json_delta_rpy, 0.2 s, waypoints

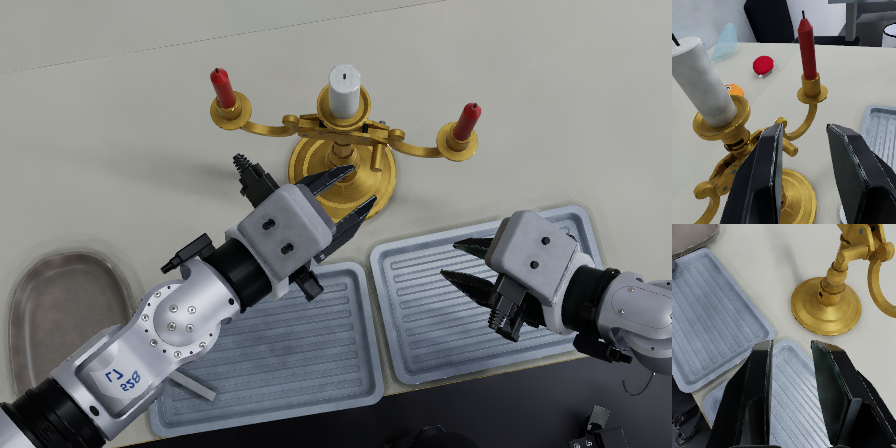R 245 -74 151, 49 67 -56, 79 -61 -3, 22. L 310 4 200, 47 -84 -26, -88 -45 -16, 25. Camera 142 50 822, 22 -4 -97, -19 -98 0

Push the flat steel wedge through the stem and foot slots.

{"right": {"position": {"x": -15.6, "y": 37.3, "z": -17.6}, "rotation": {"roll": 0.0, "pitch": 1.6, "yaw": 1.0}, "grip": 0.28}, "left": {"position": {"x": -0.8, "y": 33.7, "z": 1.4}, "rotation": {"roll": 5.2, "pitch": -0.9, "yaw": -5.1}, "grip": 0.32}}
